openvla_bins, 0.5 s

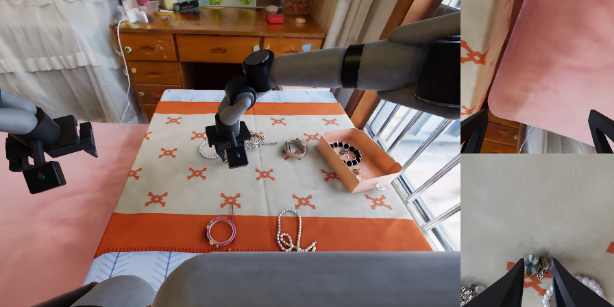R -6 10 566, 0 69 72, -97 17 -16, 24. L -341 12 443, -11 50 86, -90 32 -30, 89. Base. Camera 438, 0 -69 -73

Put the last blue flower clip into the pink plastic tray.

128 104 105 131 128 127 53 128 128 128 128 128 128 252 128 128 128
